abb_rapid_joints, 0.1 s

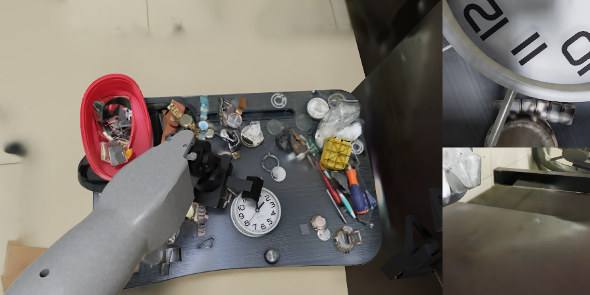R joints 30 10 -9 126 94 13 25, 440 -250 222, 93 -1 -37, 37 1 93, 89. L joints 43 33 -74 -74 -10 10 63, 537 67 28, -14 -31 -94, -92 39 0, 46. Camera 405 158 806, 28 -13 -95, -12 -99 10
T_ROB_R: MoveAbsJ [30.3,10.3,-8.8,125.5,94.2,12.9,25.4], vmax, fine, tool0;
T_ROB_R: g_MoveTo 89.2;
T_ROB_L: MoveAbsJ [43.2,32.6,-74.5,-73.6,-9.6,9.7,63.1], vmax, fine, tool0;
T_ROB_L: g_MoveTo 45.7;

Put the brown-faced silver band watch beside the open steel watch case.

T_ROB_L: MoveAbsJ [42.7,32.1,-74.7,-72.5,-9.7,9.2,62.5], vmax, fine, tool0;
T_ROB_L: g_MoveTo 46.8;
